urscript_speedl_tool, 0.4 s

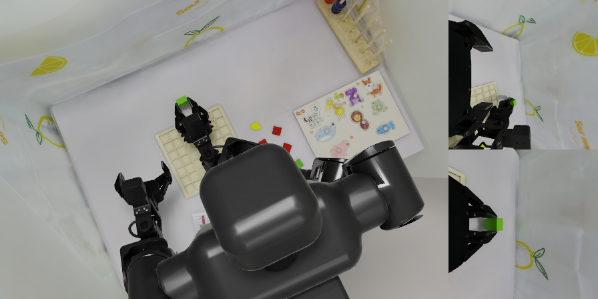R -118 1393 188, -40 49 78, 89 1 45, 30. L -220 1270 10, -20 59 78, 97 -2 26, 107. Camera 1453, 0 100 4, 100 0 0

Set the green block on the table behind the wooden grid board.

speedl(in_tool([-0.041, -0.011, 0.022, -0.04, 0.02, 0.03]), a=5) # right
rq_move(211) # right
speedl(in_tool([0.000, 0.000, 0.000, 0.00, 0.00, 0.00]), a=5) # left
rq_move(0) # left
